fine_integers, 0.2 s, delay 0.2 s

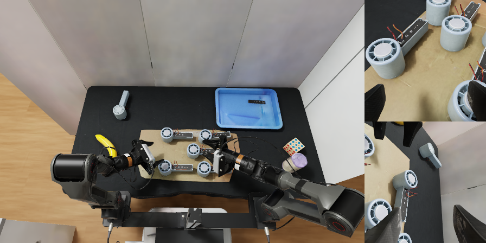R 195 -57 201, 50 79 -36, 54 4 84, 51. L 211 150 98, 45 -70 -55, -84 -54 -1, 87. Camera -110 30 1013, 46 1 -89, 2 -100 0
19516,-5689,20052,12369,22234,17357,5139,21065,15018,9787,21279,-11711,11498,8662

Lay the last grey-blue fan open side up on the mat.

19014,-8518,26334,8435,19815,20580,5229,26266,18560,10631,23656,-7775,13028,8677
